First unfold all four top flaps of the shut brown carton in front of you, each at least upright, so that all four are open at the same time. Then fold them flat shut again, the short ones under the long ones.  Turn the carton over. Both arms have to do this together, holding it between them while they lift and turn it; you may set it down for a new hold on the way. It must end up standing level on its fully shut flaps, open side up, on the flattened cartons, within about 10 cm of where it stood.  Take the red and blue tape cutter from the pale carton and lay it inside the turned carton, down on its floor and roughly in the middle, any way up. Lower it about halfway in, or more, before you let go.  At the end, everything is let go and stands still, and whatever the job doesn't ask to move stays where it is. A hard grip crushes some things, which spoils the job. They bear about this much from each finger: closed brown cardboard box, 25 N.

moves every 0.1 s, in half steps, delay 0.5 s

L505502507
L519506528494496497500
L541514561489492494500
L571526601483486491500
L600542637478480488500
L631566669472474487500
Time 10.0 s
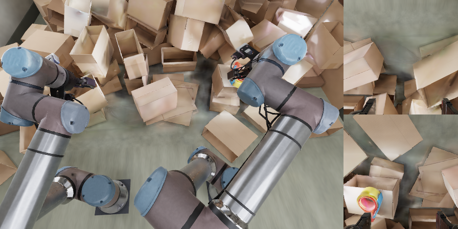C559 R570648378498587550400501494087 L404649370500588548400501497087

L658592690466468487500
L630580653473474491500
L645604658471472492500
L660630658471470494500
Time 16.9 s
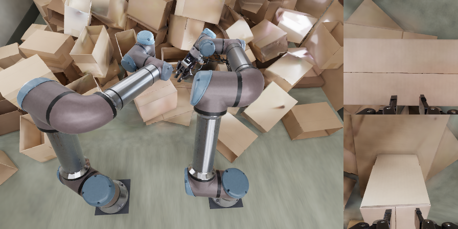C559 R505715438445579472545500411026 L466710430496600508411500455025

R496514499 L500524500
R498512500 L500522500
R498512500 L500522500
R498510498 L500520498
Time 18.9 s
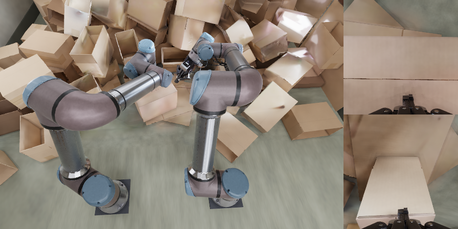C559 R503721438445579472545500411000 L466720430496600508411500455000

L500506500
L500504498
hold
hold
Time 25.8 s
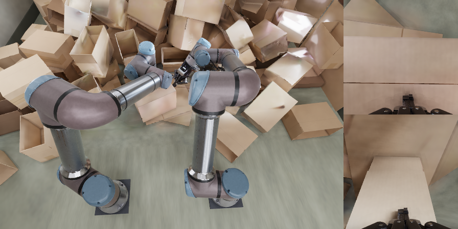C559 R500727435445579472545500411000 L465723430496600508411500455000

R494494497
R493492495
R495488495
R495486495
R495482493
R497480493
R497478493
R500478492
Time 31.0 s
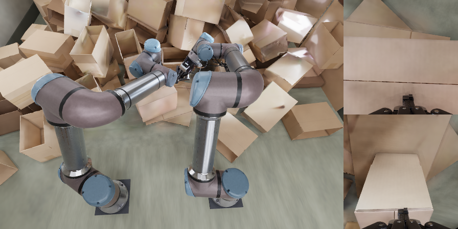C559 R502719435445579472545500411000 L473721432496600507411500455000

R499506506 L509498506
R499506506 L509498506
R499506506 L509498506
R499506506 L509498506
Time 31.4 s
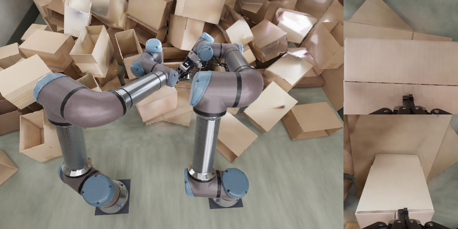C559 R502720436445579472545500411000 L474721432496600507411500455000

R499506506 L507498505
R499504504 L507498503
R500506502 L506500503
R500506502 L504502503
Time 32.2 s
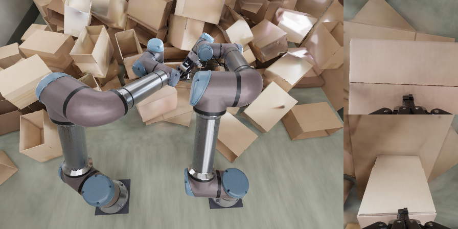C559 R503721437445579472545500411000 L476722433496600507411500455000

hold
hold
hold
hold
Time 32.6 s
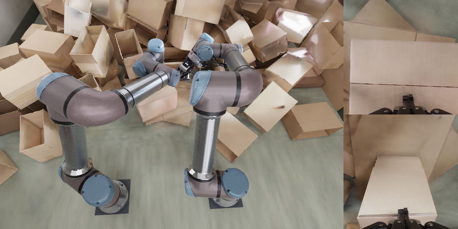C559 R503721437445579472545500411000 L476722433496600507411500455000

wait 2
R500504498
R501508496 L500502500
R501512496
R501514494500502500500
R501514494 L500504498
R501514494 L500504498
R501512494 L500504498
R501508496 L500504498
R501506496
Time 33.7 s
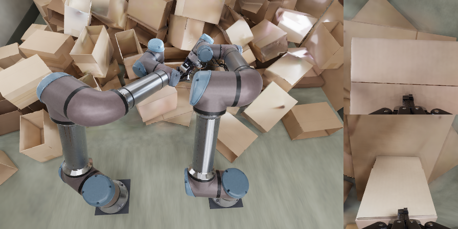C559 R503722436445579472545500411000 L476722433496600508411500455000

R500504498
R500504498 L500502500
R498504500
R498504500500502500500
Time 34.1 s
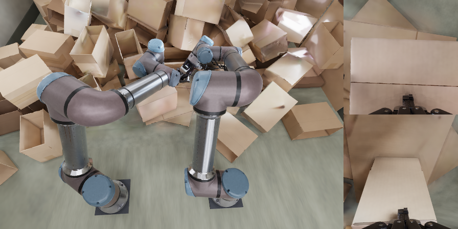C559 R503724436445579472545500411000 L476722433496600508411500455000

R498504500 L500502500
R496506499
R496506499
R496506499
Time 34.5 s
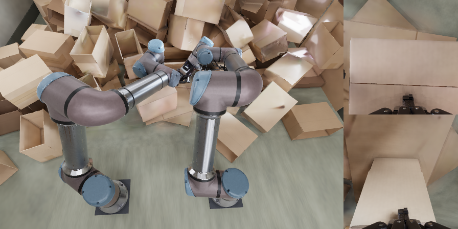C559 R503725435445579472545500411000 L476723433496600508411500455000

R494504499500502500500 L500502500
R494504497
R493502497
R493502497
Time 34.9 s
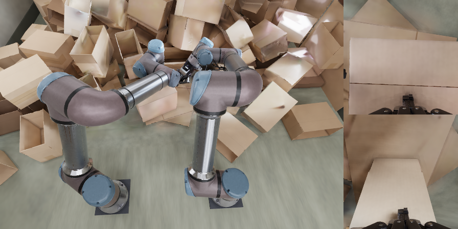C559 R503726435445579473544500410000 L476723433496600508411500455000

R494500499
R496498499
R496496499
R498496500
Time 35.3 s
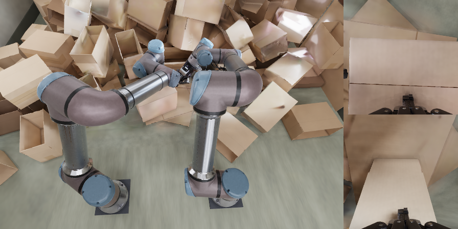C559 R502727435445579473544500410000 L476723433496600508411500455000

R498496500
R498496500
hold
hold
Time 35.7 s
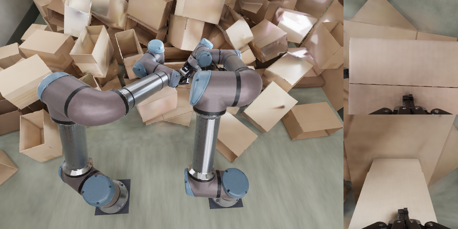C559 R502727435445579473543499410000 L476723433496600508411500455000

L500502500
hold
hold
hold
hold
hold
L500502500
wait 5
R498502500
R496502499
R496502499
hold
hold
hold
hold
R496500497
R496500497
R496500497
R496500497
R496500497
hold
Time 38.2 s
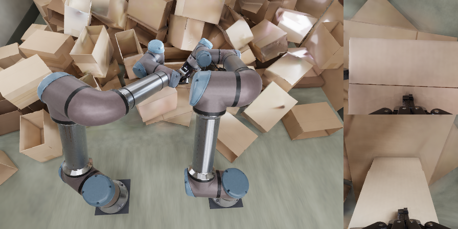C559 R501727435445579473543500410000 L476724433496600508411500455000

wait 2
R498496498
R498494498
R496492497
R497490495
R497486495
R495482495
R495480493
R495478493
R495474493
R497474493
R500474492
R500472490
R500472488
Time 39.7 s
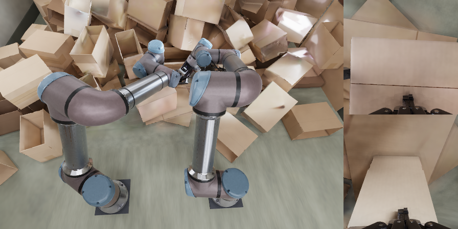C559 R501726434445579473543499410000 L476724433496600508411500455000

R503472486
R505474485
R505474483
R507476483
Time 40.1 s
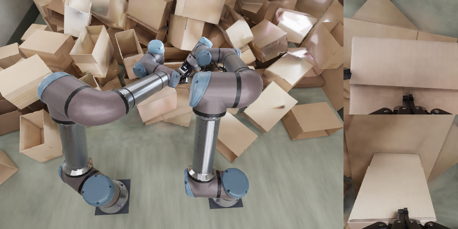C559 R500724433445579473543500410000 L476724433496600508411500455000

R508476481
R507482485
R504486489
R503492493
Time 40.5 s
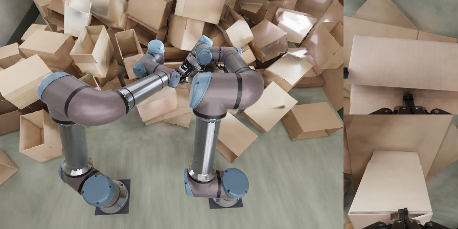C559 R500721432445579473543500410000 L476724433496600508411500455000

R503494494
R503496496
R503496496
R502496498
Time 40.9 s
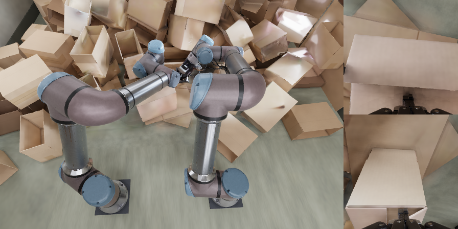C559 R501719430445579473543500410000 L476724433496600508411500455000

R502496498
R508496501
R511496506
R511496506
R512498512
R511502516 L500498500
R511502518 L500496500
R509502518 L498494500
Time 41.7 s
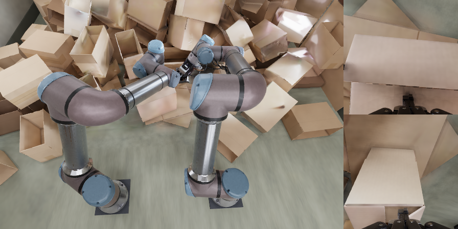C559 R501718429445579473543500410000 L476724433496600508411500455000

R507502518 L498494500
R505504515 L498496500
R503504515
R502504513
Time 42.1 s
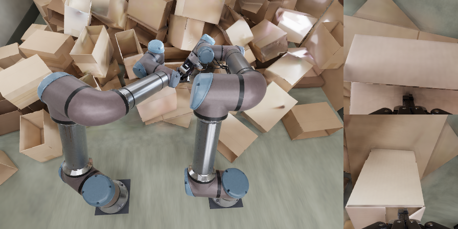C559 R502718430445579473543500410000 L477724433496600508411500455000

R502504513
R500504510
R500504510
R498504510
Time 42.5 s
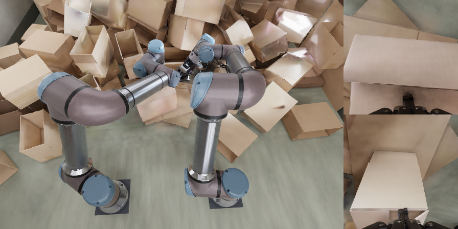C559 R503718432445579473543500410000 L476723433496600508411500455000

R498502510
R498502510
R498502510
R499502508
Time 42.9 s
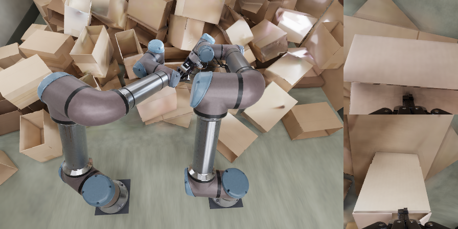C559 R503719433445579473543500410000 L476723433496600508411500455000

R499502508
R500502508
R500502508
R500502510
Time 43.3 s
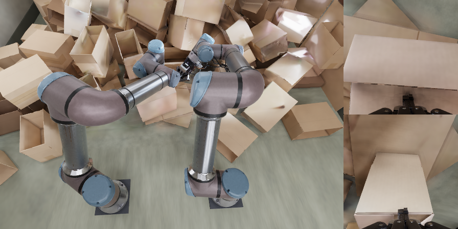C559 R502720434445579473543499410000 L476723433496600508411500455000

R500502508
R499500506
R499500504
hold
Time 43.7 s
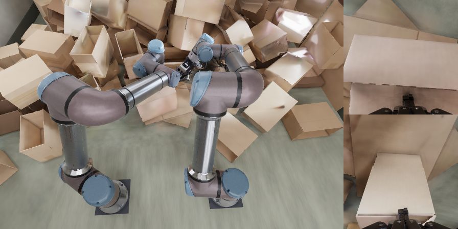C559 R502720435445579473543499410000 L476723433496600508411500455000

hold
hold
hold
hold
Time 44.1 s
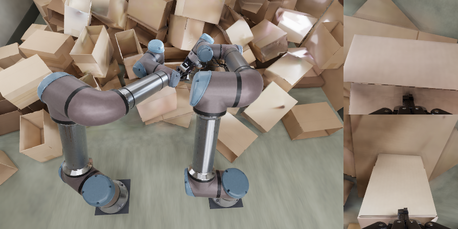C559 R502721436445579473543500410000 L476723433496600508411500455000

hold
R497500506500504502500
R490502508499506506500
R481504505497508507500
R471506501496510509500
R465506491496508509500
R460506486497508507500
R455504481497506507500
R461502482497506506500
R472490476497504506500
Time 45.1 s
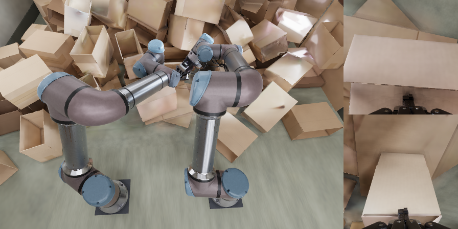C559 R501720437443578474542500409000 L476723433496600508411500455000

R483484470497502506500
R491482470
R500476467497500506500
R505474464497500506500
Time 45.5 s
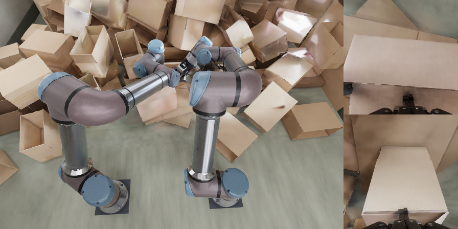C559 R497721436440576475539500408000 L476723433496600508411500455000

R508476471499500506500
R508478467499500506500
R511478463499500508500
R510482467497500506500
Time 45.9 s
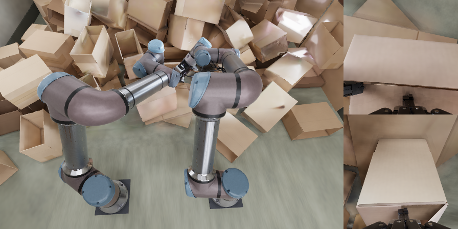C559 R494721434437574475537500407000 L476723433496600508411500455000

R513484464497500506500
R514488460497500506500
R515490462497500506500
R516490460497500507500 L500490502500504500500
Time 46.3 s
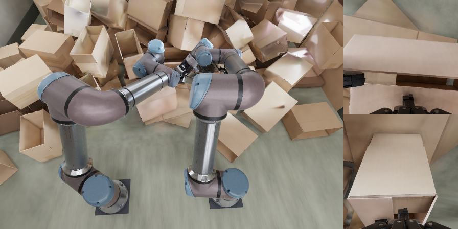C559 R494718429436572474537500407000 L476723433496600508411500455000

R516490458497500507500 L497486504500506500500
R515490462499500508500 L489480496500508500500
R513492466499500508500 L481476490502508500500
R512494470499500508500 L474474485502510498500
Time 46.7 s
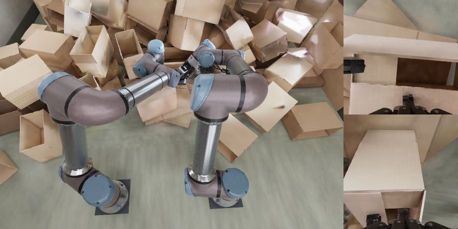C559 R495716425434570473537500407000 L476723433496600508411500455000

R508496477 L476480485502508500500
R507498483 L477484479500508500500
R505498487497500504500 L481486472500506500500
R504498489 L480488466500506500500
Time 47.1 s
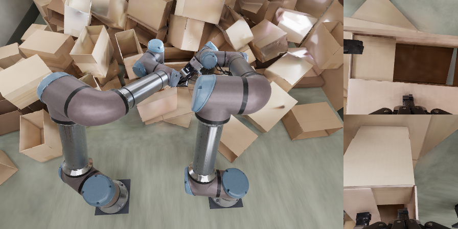C559 R497715421432568472537500407000 L476723433496600507410499456000

R504498491497500504500 L482490466
R503498493 L489496463510504502500
R503498494 L497498463517504505500
R501498496 L503502460525502509500
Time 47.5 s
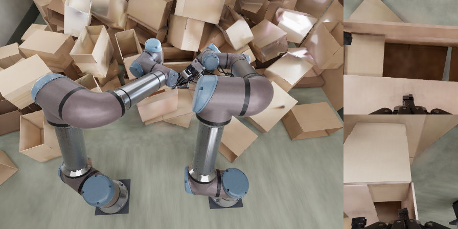C559 R498715418430566472537500407000 L473720431496600508408500460000

L507502463525502509500
L509510465528500511500
L510518469532500512500
L511524472534500513500
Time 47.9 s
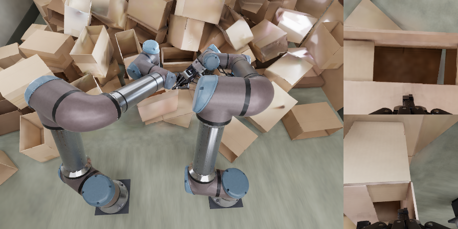C559 R499714417429565471538500407000 L471720427496600508408499462000

L510520479529500509500
L506524489525500509500
L502528498519500506500
L499532504515500505500
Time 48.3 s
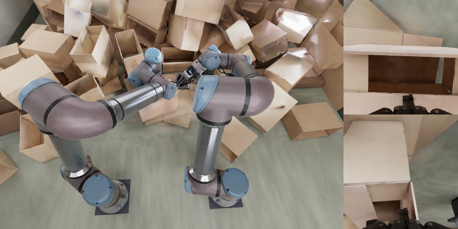C559 R499714417429564471538500407000 L471721422492598518407499463000

L496536509515500505500
L495542513515500507500
L495534513513500505500
L495526517509500504500
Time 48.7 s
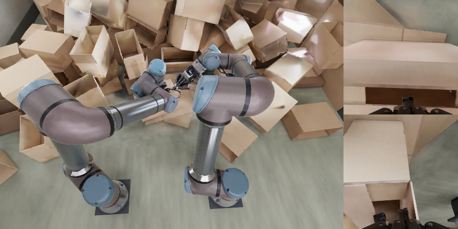C559 R499714417429564471537500407000 L472724420487595530407500463000

L492520519506500501500
L492512521
L492506523
L492492519
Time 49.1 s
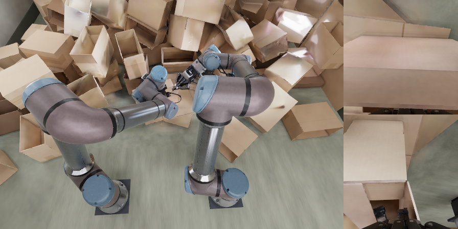C559 R499714417429564471537500407000 L472728420485592536407500463000

L495480517
L497468514
L498460512
L498464510
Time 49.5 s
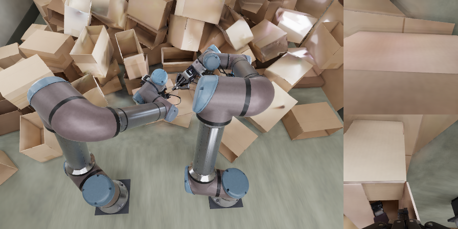C559 R499714417429564471537500407000 L471731422484591539407500463000

L498460512
L495460513
L495462513
L495460517
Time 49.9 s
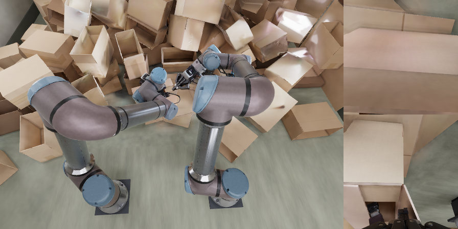C559 R499714417429564471537500407000 L470729424484591539407500463000

L494460521
L492462521
L491462525
L491464529
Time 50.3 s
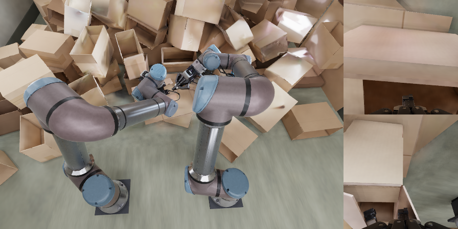C559 R499714417429564471537500407000 L470725426484591539407500463000

L491466529
L490470531
L488474530
L489478528
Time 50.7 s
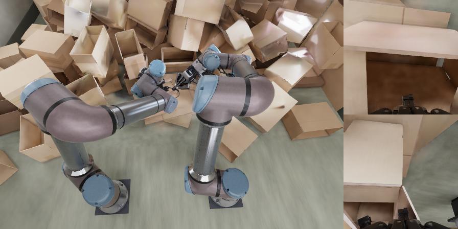C559 R499714417429564471537500407000 L469721428484591539407500463000

L491482525
L491486525
L492490523
L492492521
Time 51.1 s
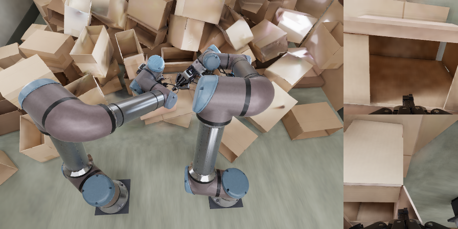C559 R499714417429564471537500407000 L468717431485591539407500463000

L492494521
L494494519
L495496515
L495496513
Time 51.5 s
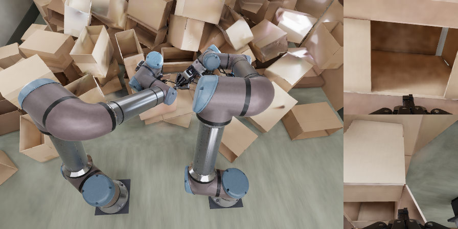C559 R499714417429564471537500407000 L467715434485591539407500463000

L495498513
L496498511
L496498511
L498498512
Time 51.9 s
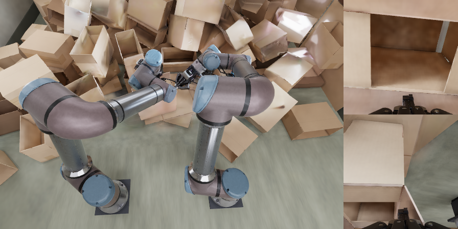C559 R499714417429564471537500407000 L466714436485591539407500463000

L498498510
L498498510
L498498510
L496498509
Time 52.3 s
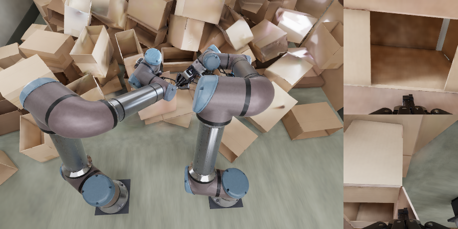C559 R499714417429564471537500407000 L465714438485591539407500463000

L497498507
L497498507
L499498508
L498500510
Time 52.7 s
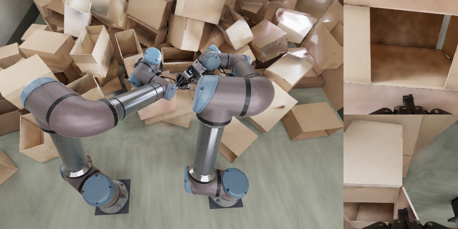C559 R499714417429564471537500407000 L465714439485591539407500463000

L498500510
L498500510
L499500508
L499500506
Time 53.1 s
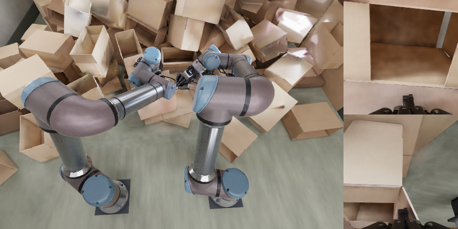C559 R499714417429564471537500407000 L464713440485591539407500463000

L499500504
hold
hold
hold
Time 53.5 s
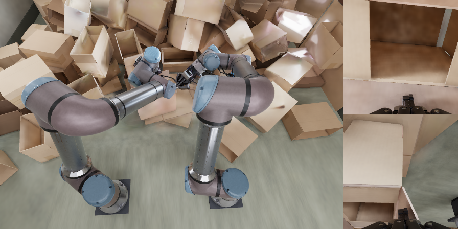C559 R499714417429564471537500407000 L464714441485591539407500463000

hold
hold
hold
R509494506502502498500 L500498498502506500500
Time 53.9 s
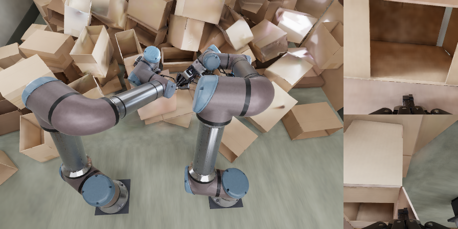C559 R499714417429564471537500407000 L464714441485591539407500463000

R516486511503502494500 L501498496502514500500
R525480517504504491500 L501498492502520500500
R530474522504504489500 L502496490502524500500
R530472522504504489500 L502494490502524498500
R532470524504504489500 L501494492502524498500
R532470524504504491500 L501494492502522498500
R532468524504504491500 L501494492502520498500
R532468524504504491500 L501496492502520498500
